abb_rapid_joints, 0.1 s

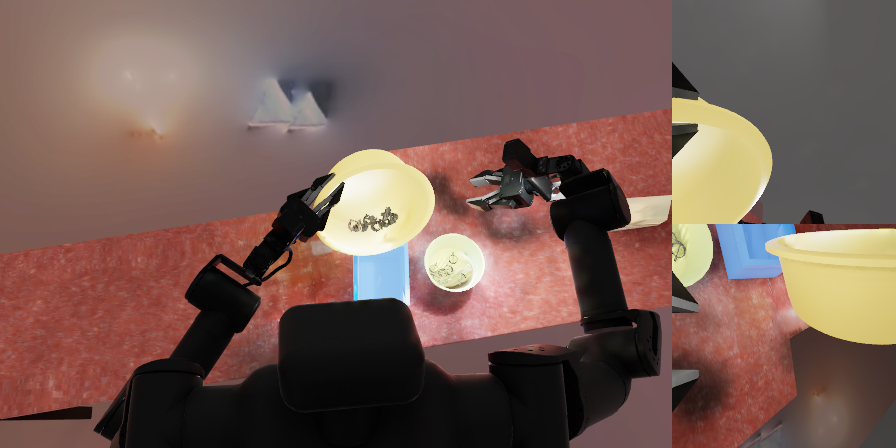R joints -15 -44 9 -83 -3 15 79, 451 -307 156, 15 71 -69, 96 -28 -8, 44. L joints 4 27 -28 -122 5 11 -10, 432 1 278, 72 -69 -4, -68 -70 -22, 18. Camera 8 9 1280, 32 -1 -95, -4 -100 -1
T_ROB_R: MoveAbsJ [-14.9,-43.7,9.1,-83.1,-3.5,15.1,79.2], vmax, fine, tool0;
T_ROB_R: g_MoveTo 43.8;
T_ROB_L: MoveAbsJ [4.0,26.7,-27.9,-121.6,5.2,11.0,-9.5], vmax, fine, tool0;
T_ROB_L: g_MoveTo 17.6;

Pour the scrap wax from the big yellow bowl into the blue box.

T_ROB_R: g_MoveTo 45.2;
T_ROB_L: MoveAbsJ [6.2,29.8,-30.6,-119.1,-2.0,-1.8,-9.2], vmax, fine, tool0;
T_ROB_L: g_MoveTo 0.0;
